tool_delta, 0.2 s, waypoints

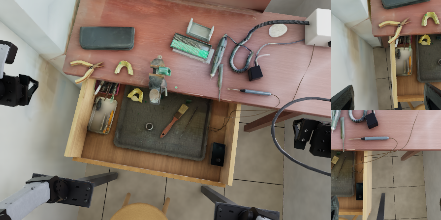R 347 557 74, 6 87 48, 99 1 -14, 98. L -354 573 188, 8 89 45, 98 1 -18, 73. Camera 871, 0 98 20, 100 0 0

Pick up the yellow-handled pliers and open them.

L502503542495490521499
